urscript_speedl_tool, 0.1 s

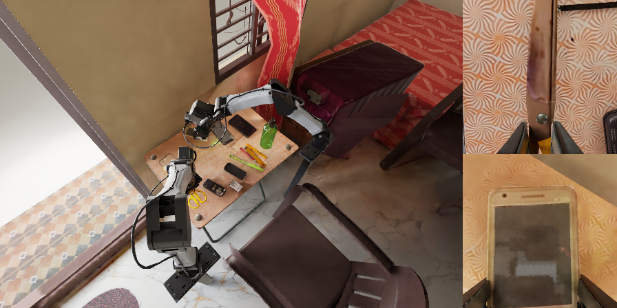R -165 893 677, -52 85 13, 26 2 96, 54. L -179 892 381, -11 99 12, 69 -1 72, 17. Camera 946, 0 85 53, 100 0 0

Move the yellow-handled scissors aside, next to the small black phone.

speedl(in_tool([-0.009, 0.002, 0.014, 0.01, -0.01, -0.03]), a=5) # right
rq_move(218) # right
speedl(in_tool([-0.008, 0.003, 0.052, -0.03, 0.01, 0.03]), a=5) # left
rq_move(255) # left
